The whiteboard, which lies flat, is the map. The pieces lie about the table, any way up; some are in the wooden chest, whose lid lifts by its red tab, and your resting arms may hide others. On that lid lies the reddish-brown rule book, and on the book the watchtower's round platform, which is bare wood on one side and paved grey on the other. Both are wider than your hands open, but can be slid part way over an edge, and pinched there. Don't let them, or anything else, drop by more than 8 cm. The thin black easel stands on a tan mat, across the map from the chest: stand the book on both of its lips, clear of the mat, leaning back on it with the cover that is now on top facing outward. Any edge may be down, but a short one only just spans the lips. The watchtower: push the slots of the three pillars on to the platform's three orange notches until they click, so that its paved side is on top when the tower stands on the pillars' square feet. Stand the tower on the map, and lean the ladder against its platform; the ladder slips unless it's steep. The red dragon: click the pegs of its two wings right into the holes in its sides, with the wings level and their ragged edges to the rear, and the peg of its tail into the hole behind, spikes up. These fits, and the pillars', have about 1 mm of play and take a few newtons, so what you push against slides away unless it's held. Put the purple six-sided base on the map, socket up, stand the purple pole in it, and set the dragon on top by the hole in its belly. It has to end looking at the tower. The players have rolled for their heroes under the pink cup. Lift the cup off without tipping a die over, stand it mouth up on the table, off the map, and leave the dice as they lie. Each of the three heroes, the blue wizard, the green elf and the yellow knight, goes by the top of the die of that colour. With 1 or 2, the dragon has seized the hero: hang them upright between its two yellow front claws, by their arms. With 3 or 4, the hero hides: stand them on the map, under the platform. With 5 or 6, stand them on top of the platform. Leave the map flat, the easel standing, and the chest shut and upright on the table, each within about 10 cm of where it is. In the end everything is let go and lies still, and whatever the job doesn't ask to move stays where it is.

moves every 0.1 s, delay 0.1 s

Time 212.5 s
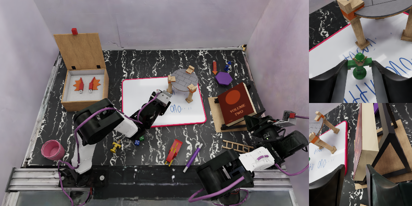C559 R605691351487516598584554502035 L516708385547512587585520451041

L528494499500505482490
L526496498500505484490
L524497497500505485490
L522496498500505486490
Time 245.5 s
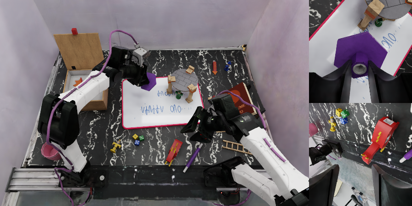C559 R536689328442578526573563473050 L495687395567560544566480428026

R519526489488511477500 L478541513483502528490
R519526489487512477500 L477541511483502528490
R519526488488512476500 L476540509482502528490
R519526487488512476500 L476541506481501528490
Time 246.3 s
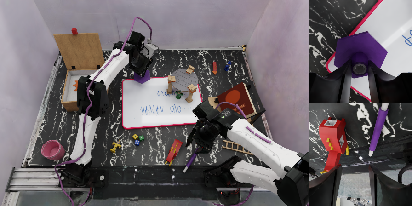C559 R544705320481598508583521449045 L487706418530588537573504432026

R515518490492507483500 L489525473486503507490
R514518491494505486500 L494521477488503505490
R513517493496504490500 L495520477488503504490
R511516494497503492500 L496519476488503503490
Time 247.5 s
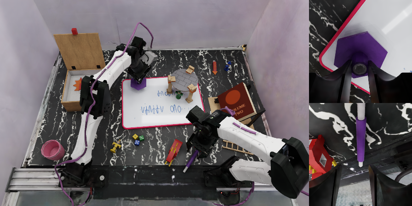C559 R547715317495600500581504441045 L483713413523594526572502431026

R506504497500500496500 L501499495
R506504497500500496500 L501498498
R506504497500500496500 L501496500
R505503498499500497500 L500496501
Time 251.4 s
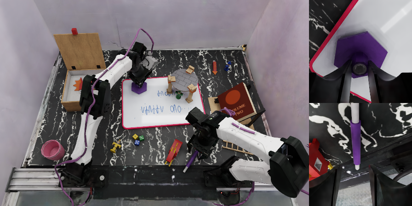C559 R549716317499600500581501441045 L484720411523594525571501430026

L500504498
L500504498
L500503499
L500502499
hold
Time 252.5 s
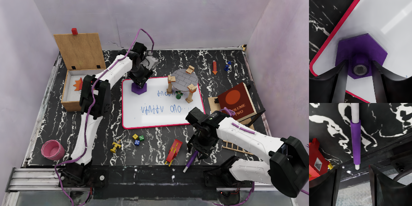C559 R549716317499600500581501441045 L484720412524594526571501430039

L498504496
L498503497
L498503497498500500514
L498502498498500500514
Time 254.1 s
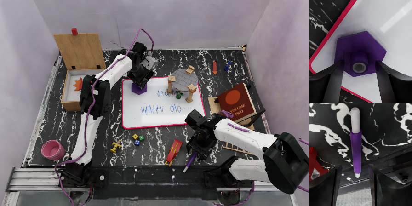C559 R548723317499600500581501441045 L484720411523594525572501430053

R501513499 L501504500
R501512499 L500504500
R502511498 L500503500
R502510497 L500503500
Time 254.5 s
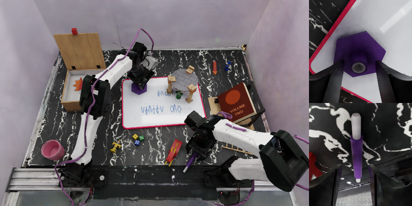C559 R548725317499600500581501441045 L484720411524594525572500430053

R502510498 L500503500
R502508497 L500503500
R503507497 L500503500
R503505497 L500502500
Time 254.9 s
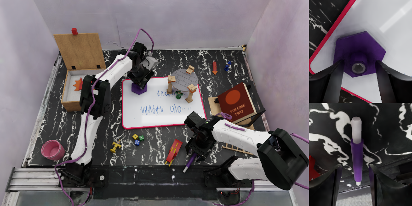C559 R548726317498600500581502441045 L484720411524594524572500430053

R503505497
R503505496
R503505496
R503504496
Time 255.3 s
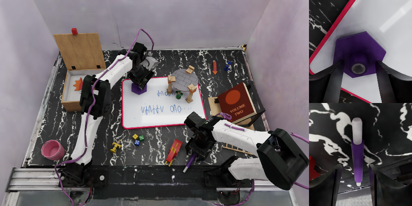C559 R548727317498600500581502441045 L484720411524594524572500430053

R501502498
hold
hold
hold
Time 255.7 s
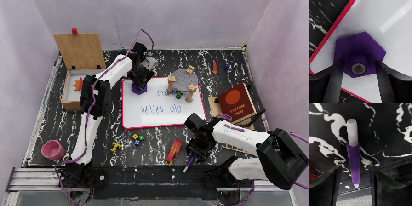C559 R549727317499600500581501441045 L484720411524594524572500430053

hold
R501500500500501499460
R501500500500501499460
R501500500500501499467
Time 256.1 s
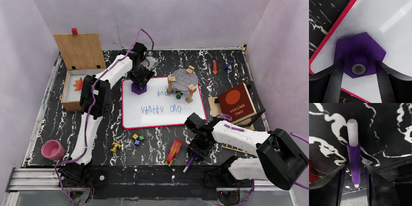C559 R549727317499600500581501441024 L484720411524594525572500430053

R501500500500500499486
R501500500500500499486
R501500500500500499486
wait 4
R501487500 L497490497
R501475500 L494479494
R499461506502499499490 L491469492
R495451515506499500490 L489458489
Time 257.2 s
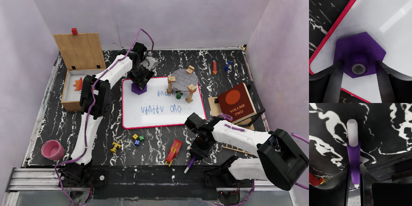C559 R549725316500600498581499441014 L484720411523594524572500430053

R494453525510498499490 L482451491
R496459530511497496490 L477444495503500499500
R497464534512496494490 L471442498505500498500
R499474527510496495490 L476451500505501499500
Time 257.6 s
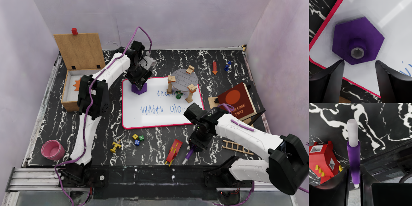C559 R546712323500600507581504441014 L480715408522595521572498431053

R498475529511495494490 L472456499504502499500
R498474532512494494490 L469461497503503499500
R495468539514494494490 L462462496502503499500
R494473534512494496490 L468463497503503499500
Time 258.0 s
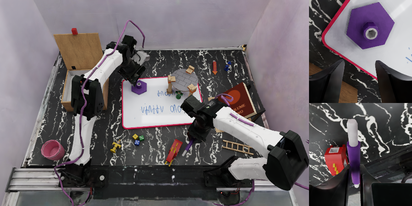C559 R545705333506598518583505444014 L471708408522595522573499432053

R495474534513495496490 L466461496503503500500
R494474535513495495490 L468462494503504500500
R491470542515494494490 L464461493502504500500
R492474536514495496490 L471463495503504499500
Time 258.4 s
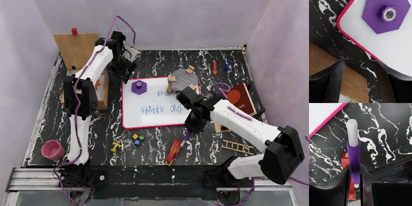C559 R543700340509596526585507447014 L463704408522595522573499432053

R490475536515494495490 L480466497504503499500
R488475538517494494490 L492470496504503499500
R484472542519493494490 L499473496504504499500
R481472547521493494490 L501474496504504498500
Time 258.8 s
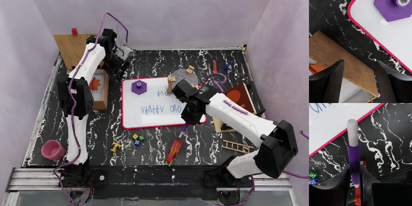C559 R539694350513592538588507453014 L456701408521595521574499433053

R480472550523494494490 L501474497504503498500
R479471550523494495490 L501476498504502498500
R475471552524494495490 L501482499503502499500
R473471553524494495490 L500493499
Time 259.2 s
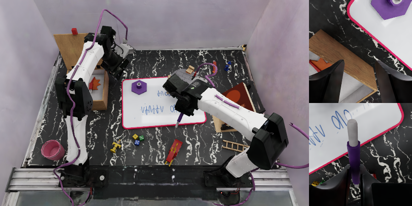C559 R535691359516585550591507459014 L456695408523594524572500431053

R473471551524494496490 L499503499
R471472552525494496490 L499508499
R470471552526494495490 L500508500
R471470549525495496490 L500508500
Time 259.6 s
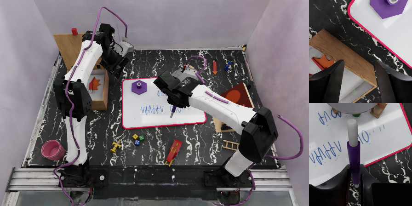C559 R528689370517575564594507466014 L456693407524594525571501430053

R468471550526495496490 L500508501
R467471550526495497490 L500508501
R468471547525496497490 L500507501
R465472547526495497490 L500507501
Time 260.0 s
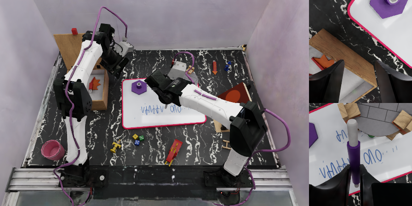C559 R520688380517563576596505473014 L456693407524594525571501430053

R462472547527495497490 L500507501
R464472543526496498490 L500506501
R462474542526496499490 L500504500
R460474541527496499490
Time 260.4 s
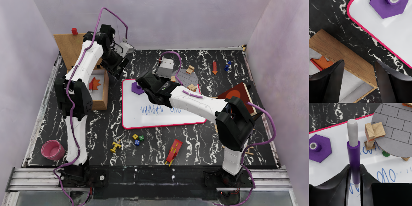C559 R510689391515547587598502482014 L456695407524594524571500430053

R458474541527496500490
R456477539527497500490
R455478537526497500490
R461474533524498501490
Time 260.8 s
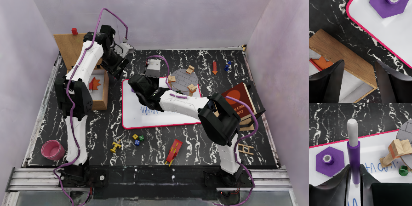C559 R500693399512533594599498488014 L456695407524594523571499430053

R464470530523498503490 L500498501
R469467527522498504490 L500497501
R477464521519499505490 L500497501
R480467518517499505490 L500497500
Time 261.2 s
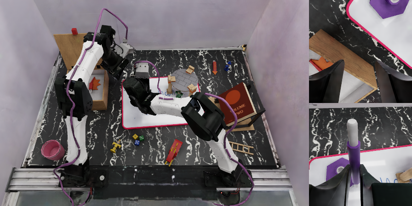C559 R491695405509519598600495492014 L456695407524594523571500430053

R482469515515499505490 L500497500
R482471514514499505490 L499497500
R484475512513499505490 L499497500
R488480509510500505490 L499497500
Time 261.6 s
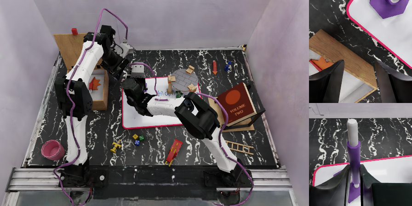C559 R486695409507511599600494493015 L456695407524594523571500430053

R491481508509500506490 L500498500
R493481507508500506490 L500498500
R493482507507500507490 L500498500
R493485507507500507490 L500497500
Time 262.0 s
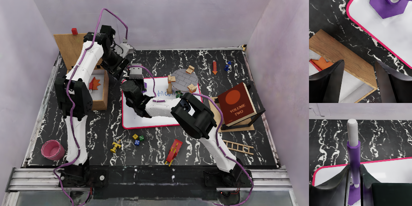C559 R485696409507508599599493493015 L456695407524594523571500430053

R492487507506499507490 L500498500
R492487506506499507490 L500498500
R492482506506498507490 L500498500
R492478506506498508490 L500498500
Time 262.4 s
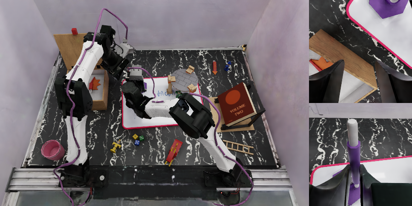C559 R486699410508508599599492492014 L456695407524594523571500430053

R492477506506498508490 L500498500
R492477506506498508490 L499498500
R492477506506498508490 L499498500
R492478506506498507490 L500498500
R493480505506499507490
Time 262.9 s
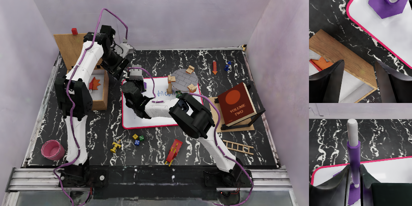C559 R485698410508507599599494492014 L456695407524594523571500430053

R495485504504499505490
R498493502
hold
R502505499499500497490
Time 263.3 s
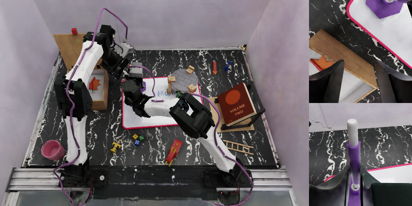C559 R483692411507501600600502493014 L456695407524594524571500430053

R502505499498500497490
R502506499498500497490
R502505499
R502505499
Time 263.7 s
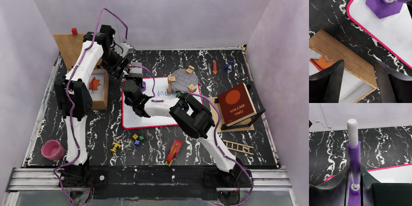C559 R483692411507501600600501493015 L456695407524594524571500430053

R502505499
R502504499
R501503499
R501502499
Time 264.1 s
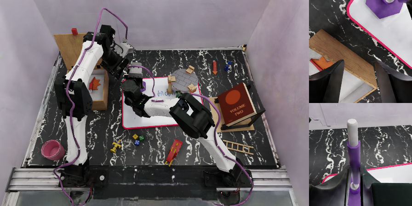C559 R483693411507503600600500493014 L456695407524594524571500430053

hold
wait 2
R499502501502500500490
R497502503
R497502503
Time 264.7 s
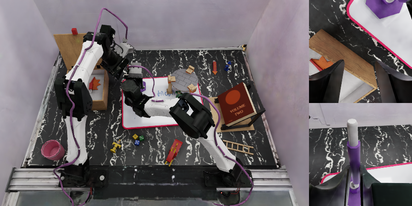C559 R483693411507503600600499493014 L456695407524594524571500430053

R496505503503500500490
R496506503
R496504503
R497502503
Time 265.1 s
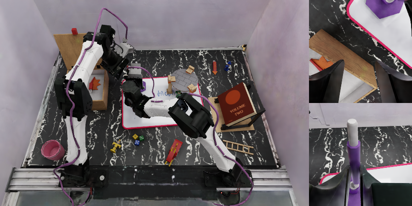C559 R483695411507502600600497493014 L456695407524594524571500430053

R497499503
R497498503
R497499503
R497499502
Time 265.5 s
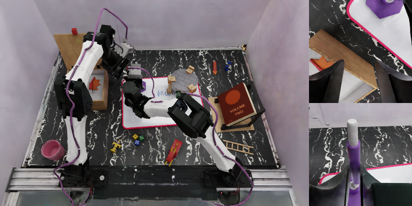C559 R483695411507501600600497493014 L456695407524594524571500430053

R497499502
R497497502
R498496502
R499496501
